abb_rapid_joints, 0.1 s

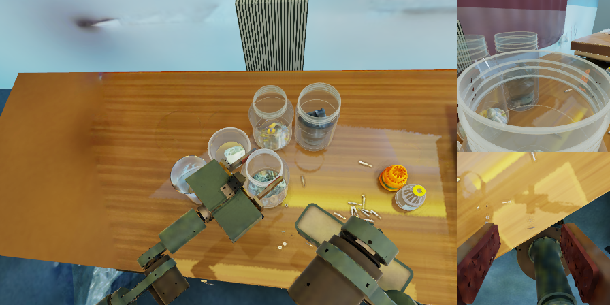R joints 148 -119 52 73 18 -131 -95, 401 -115 187, 7 -5 -100, -49 -87 1, 40. L joints -91 -95 135 -94 14 13 -10, 549 38 171, 74 -67 -8, -67 -74 -2, 71. Camera 325 -27 800, 36 21 -91, 16 -97 -16
T_ROB_R: MoveAbsJ [147.5,-119.2,52.2,72.6,17.7,-130.7,-95.0], vmax, fine, tool0;
T_ROB_R: g_MoveTo 39.8;
T_ROB_L: MoveAbsJ [-91.5,-94.8,135.2,-94.3,13.9,13.4,-10.4], vmax, fine, tool0;
T_ROB_L: g_MoveTo 70.6;

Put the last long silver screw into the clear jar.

T_ROB_R: g_MoveTo 40.4;
T_ROB_L: MoveAbsJ [-91.2,-95.2,135.0,-94.2,14.3,13.9,-10.3], vmax, fine, tool0;
T_ROB_L: g_MoveTo 57.9;
